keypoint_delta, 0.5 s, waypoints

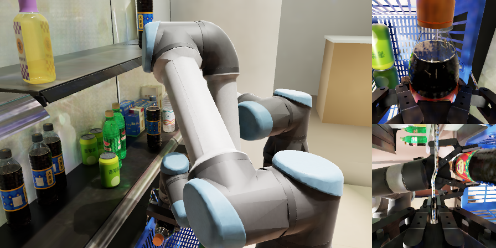R 13 563 895, -25 11 -96, 3 99 11, 6. L -61 659 847, -11 94 32, -94 -20 27, 58. Camera 584, 0 34 94, 100 0 0

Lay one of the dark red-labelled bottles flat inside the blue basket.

R500500500500506500500494499 L507581522555489534480473555
